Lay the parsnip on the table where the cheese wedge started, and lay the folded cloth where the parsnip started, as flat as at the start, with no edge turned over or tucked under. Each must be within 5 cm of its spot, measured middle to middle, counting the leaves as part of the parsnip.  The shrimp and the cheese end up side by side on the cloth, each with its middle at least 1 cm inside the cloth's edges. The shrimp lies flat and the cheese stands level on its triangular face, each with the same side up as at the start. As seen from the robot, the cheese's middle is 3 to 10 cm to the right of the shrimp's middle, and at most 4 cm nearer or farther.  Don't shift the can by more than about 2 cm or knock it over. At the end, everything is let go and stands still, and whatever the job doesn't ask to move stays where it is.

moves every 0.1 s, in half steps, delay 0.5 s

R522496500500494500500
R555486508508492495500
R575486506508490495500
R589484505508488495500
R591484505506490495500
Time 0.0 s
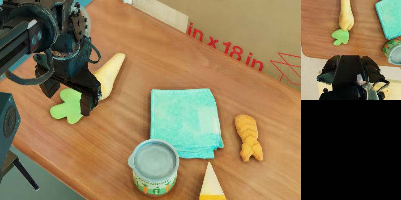C556 R476631334495600496413498549051

R591486503505490493500
R593488503505490493500
R595488500505490493500
R570490499503496494500
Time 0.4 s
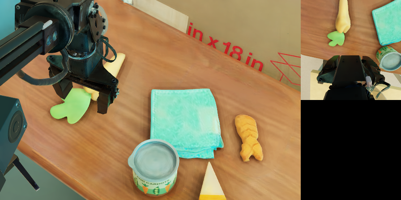C556 R483630334495600497408496538051

R570492499503494494500
R582492500503486494500
R596490498503488494500
R572492495503496494500
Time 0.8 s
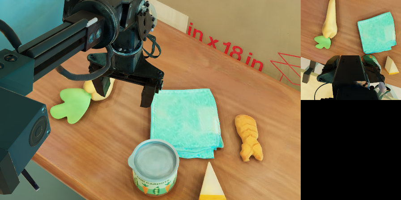C556 R498629335495600499404495526051

R572496495501496494500
R582498498501488494500
R596500494501488494500
R569500491501496494500
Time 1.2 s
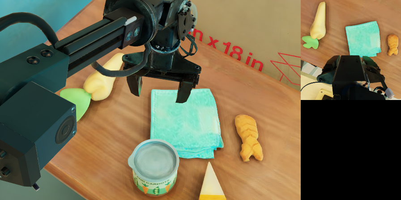C556 R509629336495600500401496516051

R568510493501496494500
R574518495501488494500
R580524492501490494500
R559514490
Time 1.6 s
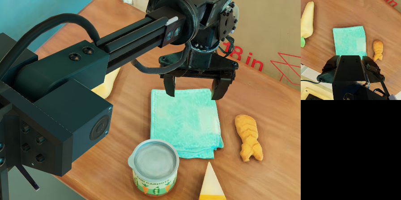C556 R521629337496600500400496505051

R544516494501500494500
R538520496501498494500
R536524494501500494500
R533518493501502494500
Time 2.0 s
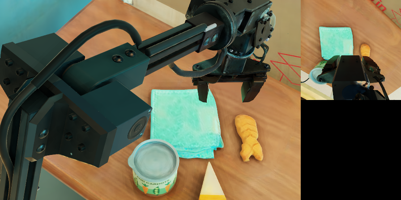C556 R532633337496600500400496496051

R534510495503502492500
R530508495503502492500
R526506495503502492500
R524506498503502492500
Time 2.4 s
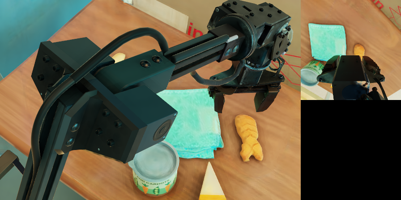C556 R536638336494600498400493493051

R524508496503502492500
R524508496503502494500
R522502496503502494500
R521498494501504492500
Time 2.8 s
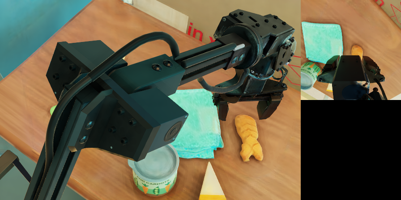C556 R538642336493600498401493492051

R519494494501504492500
R520492496503504492500
R522492498503504492500
R522490498503504492500
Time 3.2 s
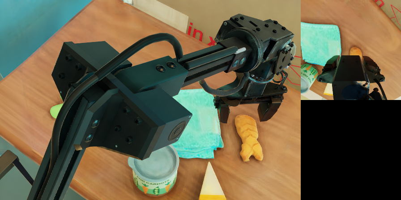C556 R539644336494600499401494491051

R520492496503502494500
R520492496503502494500
R522492496503504492500
R521492494501504492500
R520492496503504494500
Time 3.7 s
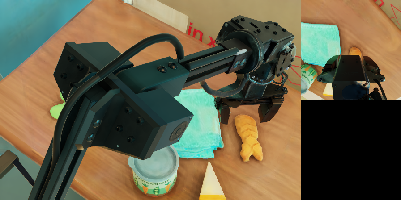C556 R539645336494600499401494491051

R520492496503504494500
R519492494501504494500
R522492496501504492500
R520492496503504494500
R519492494503504494500
R519492494501504494500
R520492496501504494500
R518492496503504494500
R519494494503504494500
R519492494501504494500
R520492496501504492500
R520492496501504494500
R519492494503504494500
R518494494503504494500
R518492494501504494500
R521496494501504492500
R521502492503504492500
R521504494503504494500
R523506492501504494500
R521508490501504494500
R521506490503504494500
R521506492503504494500
R519510494501504494500
R518508494501504494500
R518506494501504494500
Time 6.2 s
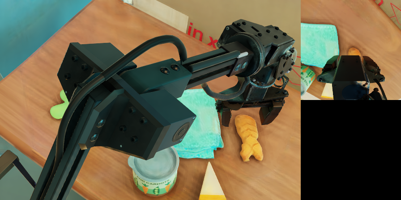C556 R540646336495600499400495492051

R518508494501502494500
R518506494501502494500
R518506496503504494500
R518508496503504494500
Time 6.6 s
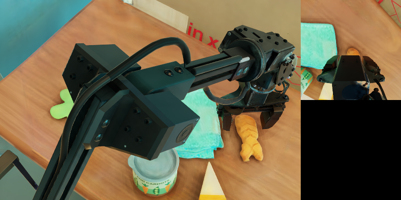C556 R540649336495600500400495492051

R518508494501504494500
R518508494501504494500
R518508496503502494500
R500500500500500500500
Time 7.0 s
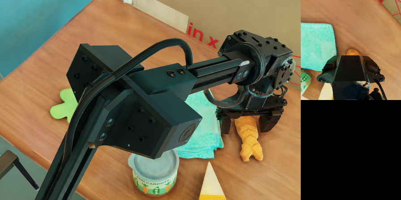C556 R540651336495600499400495492051

R500500500
R506502497
R512500497
R512500497502502496460
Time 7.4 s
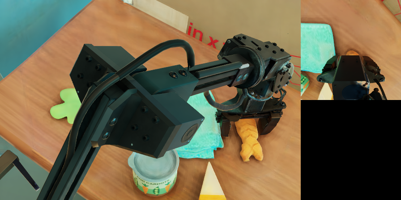C556 R541653336495600500400495492051

R512500497502502496460
R512500495502502496462
R512500497502502496476
R510500495502502498476
R510500495502502498476
